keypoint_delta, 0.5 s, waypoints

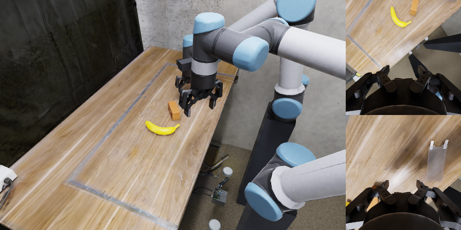R 85 721 1041, 0 100 0, 95 0 30, 85. L 89 486 586, 0 100 0, 90 0 44, 85. Camera 790, 0 65 76, 100 0 0

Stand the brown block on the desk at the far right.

R421486377494501501506500494 L500500500
